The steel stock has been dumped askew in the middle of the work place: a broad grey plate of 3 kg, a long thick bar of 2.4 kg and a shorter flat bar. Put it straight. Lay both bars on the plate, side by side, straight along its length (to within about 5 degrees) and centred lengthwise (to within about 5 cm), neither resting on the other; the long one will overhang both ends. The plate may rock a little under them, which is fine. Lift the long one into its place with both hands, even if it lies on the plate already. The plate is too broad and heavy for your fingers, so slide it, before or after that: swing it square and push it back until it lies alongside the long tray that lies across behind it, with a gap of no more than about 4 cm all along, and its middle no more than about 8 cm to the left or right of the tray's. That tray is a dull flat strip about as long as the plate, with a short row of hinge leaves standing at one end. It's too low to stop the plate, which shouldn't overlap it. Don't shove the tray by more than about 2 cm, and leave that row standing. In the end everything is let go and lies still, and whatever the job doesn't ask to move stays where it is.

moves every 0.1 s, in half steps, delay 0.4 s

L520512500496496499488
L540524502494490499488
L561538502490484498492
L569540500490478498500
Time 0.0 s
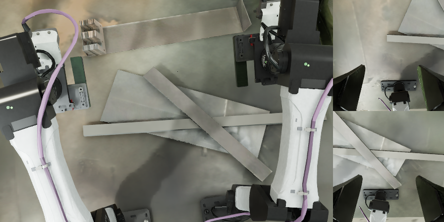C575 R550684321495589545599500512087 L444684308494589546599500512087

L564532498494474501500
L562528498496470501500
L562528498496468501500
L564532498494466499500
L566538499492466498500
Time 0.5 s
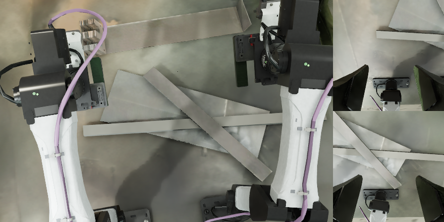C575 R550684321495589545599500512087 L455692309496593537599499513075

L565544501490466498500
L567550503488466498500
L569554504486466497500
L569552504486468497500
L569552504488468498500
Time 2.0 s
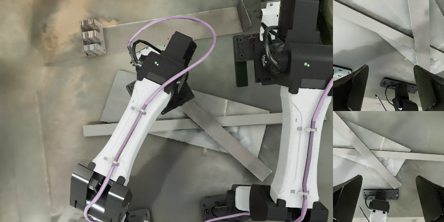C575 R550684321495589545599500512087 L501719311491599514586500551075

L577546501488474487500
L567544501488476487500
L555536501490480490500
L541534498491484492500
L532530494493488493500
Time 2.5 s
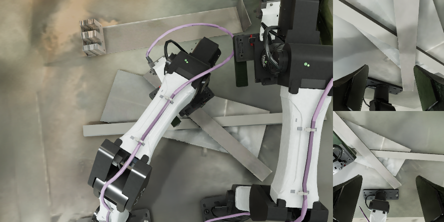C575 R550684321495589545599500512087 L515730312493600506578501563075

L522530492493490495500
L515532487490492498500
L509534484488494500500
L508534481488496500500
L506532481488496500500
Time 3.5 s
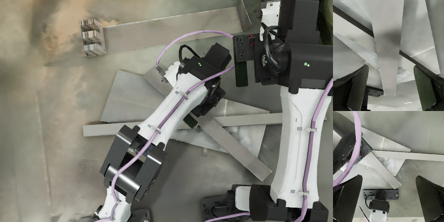C575 R550684321495589545599500512087 L525740314501600505570496572075

L498514477489498502500
L498514477489498504500
L498510477489500504500
L498508479489500504500
L495508483489500502500
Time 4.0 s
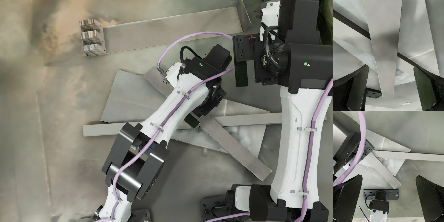C575 R550684321495589545599500512087 L526742315501600504569496572075

L493504486491500502500
L492500490495500503500
L493500493
L495500497
L496500499
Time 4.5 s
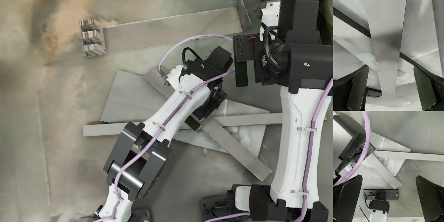C575 R550684321495589545599500512087 L527744313501600502569498573075

hold
hold
hold
L500508500
L503516496
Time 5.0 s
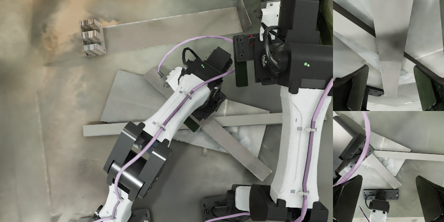C575 R550684321495589545599500512087 L526744312500600499569500573075

L503522496
L505524503
L510522510505500497500
L513522515507500495500
L513518515507500495500
L511514515507500495500
L513508515507500495475
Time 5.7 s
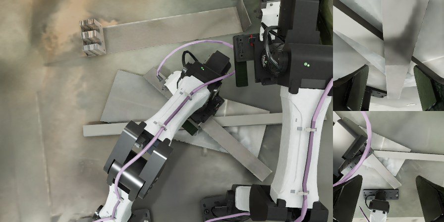C575 R550684321495589545599500512087 L525747309498600497569504573075

L511506515507500495475
L511506515505500495484
L503504505
L503504505
L503504505
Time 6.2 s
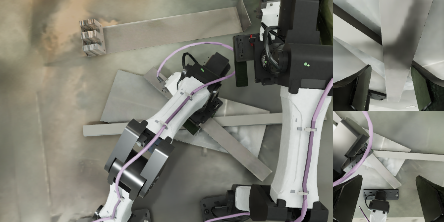C575 R550684321495589545599500512087 L526749310499600498568502573058

L503508505
L503512505
L504516503
L504518503
L502518502502502498460
L502518502502502498460
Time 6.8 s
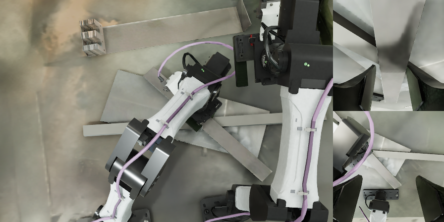C575 R550684321495589545599500512087 L526750311500600498568501573050

L496518497500502502460
L497518495500502502460
L497518495500502502460
L497518495
L497518495
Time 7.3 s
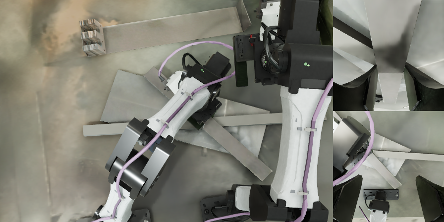C575 R550684321495589545599500512087 L527750312501600500568499573042

L497518495
L497518495
L497516495
L497516495
L497518495
L497518495
L506496499503502496490
L515474505506502489490
L505440505507496487490
L496408507509492485490
L469400502507482485490
L444392497507472485490
L434388493509470485490
L425390487511468486490
L433396487515468485490
L444406487518472483490
L444416485518472483490
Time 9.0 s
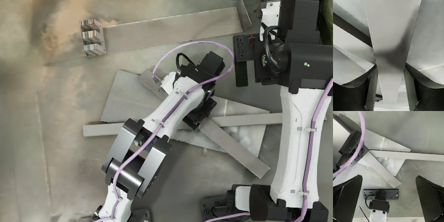C575 R550684321495589545599500512087 L521750311501600498563502578042

L440424486518472483490
L444428487520474484490
L444430485522478484490
L446432485524480484490
L450436486524482484490
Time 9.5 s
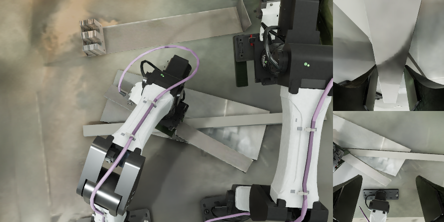C575 R550684321495589545599500512087 L504746305499600495547505588042

L449440482523486486490
L448444475521490488490
L452446474520496490490
L451450468520500490490
L449452461518502491490
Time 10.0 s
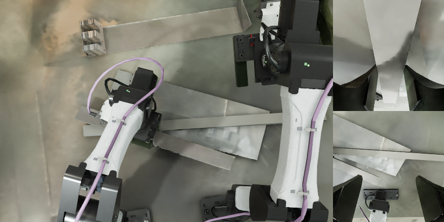C575 R550684321495589545599500512087 L488745298500600495531505595042

L449454457518504493490
L450464453516504493490
L451474449513506495490
L455480450511506494490
L464500458511508496490
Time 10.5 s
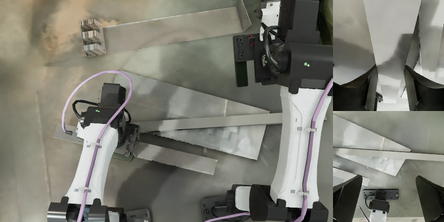C575 R550684321495589545599500512087 L475744290501600498522502597042

L473512470513510496490
L485510485515512497490
L491510506519510498490
L495506525523510498490
L497498534523506498490
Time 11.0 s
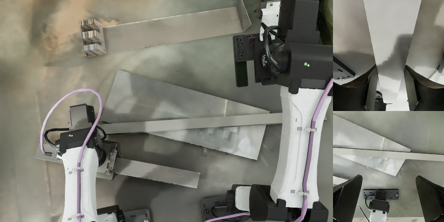C575 R550684321495589545599500512087 L464747279501600497518502598042

L498498528518504500490
L500498522515504499490
L499500516510504500490
L499494514509504498490
L498496510508502500490
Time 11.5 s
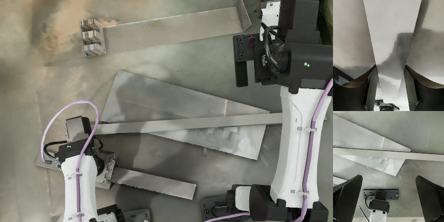C575 R550684321495589545599500512087 L462755274502600497521503598042

L496500507506502501490
L495506503504502503490
L494510499501502504490
L493510496
L494510499
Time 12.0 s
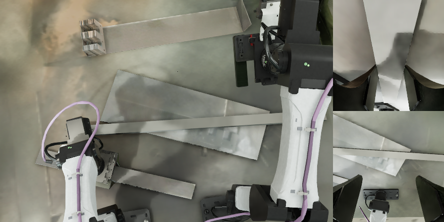C575 R550684321495589545599500512087 L462756275501600498522501597042

L494510499
L494510499
L494510499
L494510499
L494510499
L494510499
L494510499
L498506500502500502490
L500502500500500500490
L500502500500500500525
L500502500500500500525
L500502500502500500523
L500500500500500500500
L500500500
L500498500
L498496500
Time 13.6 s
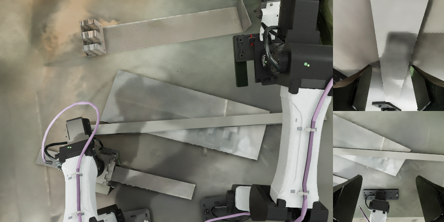C575 R550684321495589545599500512087 L462756273501600496523504597065

L498494500
L498492500
L498492500
L498492500
R500500500500500500475 L498492500
R500500500500500500475 L498494500
R500500500500500500484 L498494500
L498494500
L498494500
L498494500
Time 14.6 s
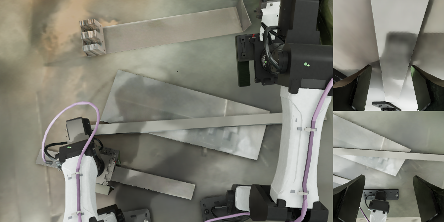C575 R550684321495589545599500512070 L462756273501600496523504597066

L498494500
R504510499498492500500 L498484500
R509522496494484499500 L498476500
R514540493490470498500 L500460502
R518550491488458500500 L501444506
R518556491490448500500 L503432517504498501500
R518558493490442498500 L506430522504496501500
R515560495490440498500 L512434523504492501500
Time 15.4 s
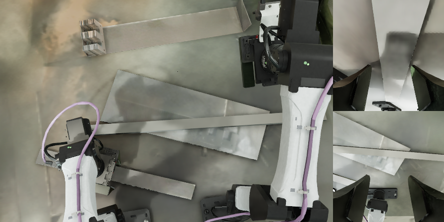C575 R551686320494590542599499515062 L462755273502600495523505597066

R517558495492438498500 L517438526504488501500
R517562495491438496500 L521444529504486501500
R519566496491438496500 L524450533504484501500
R519568496489438496500 L525458540502482500496
R521568496489438496500 L526464542502482500500
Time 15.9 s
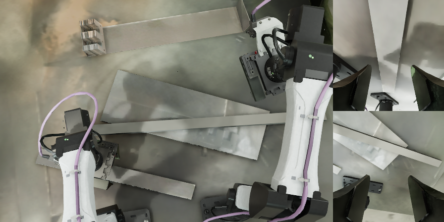C575 R557697317487595530591500541062 L463747276501600495522504597066

R522568494489440494500 L526470546502482500500
R522568492489440492500 L525472548504482499500
R526568491492440490500 L527476550506480499500
R531568490492442488500 L526478552506480499500
R533570490491442486500 L527480556508482500500
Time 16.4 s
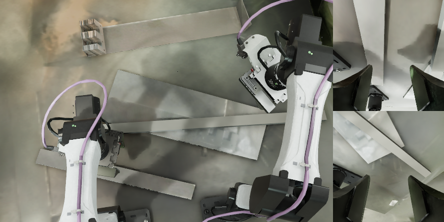C575 R562709315483597517572500570062 L467742284501600496516504599063

R533568490491442484500 L529480561508482500500
R532568492493442484500 L528482565510482500500
R530570492493442482500 L527484567512482500500
R528570491493442482500 L527488569514482501500
R526562493495446483500 L524490564515484499500
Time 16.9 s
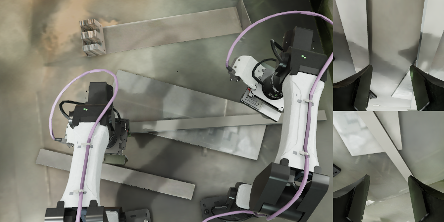C575 R566722313486599507544500590062 L472741291500600494508506600063

R521546498498456487500 L519488557515486499500
R516536501500466490500 L515490550515488499500
R510530500500476492500 L513492545513492498500
R507530495497482493500 L512494541513494498500
R505526493497484495500 L511492539513494498500
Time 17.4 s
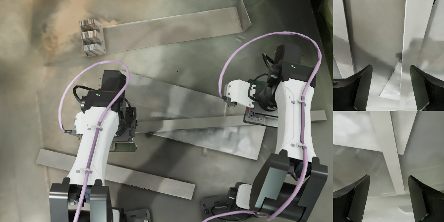C575 R570735311494600500513501599062 L477743298500600494500506600063

R505524493496488497500 L511490537513496498500
R504522491496488497500 L509490535513496498500
R502522490495488497500 L509492535513496498500
R500524488495488497500 L509490535513496498500
R500518488494492499500 L510488531511498498500
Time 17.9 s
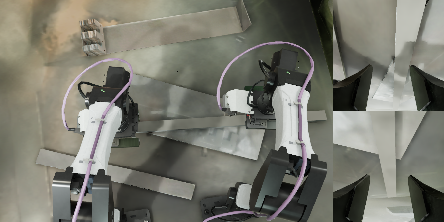C575 R572741312498600501501499600062 L478745302500600494496506600063

R501514486494494499500 L507486526510498500500
R500508488494496499500 L507484524510498500500
R498508487492496500500 L506482524511498498500
R499508485492496500500 L506482524511500498500
R499508484492498500500 L504482523510500500500
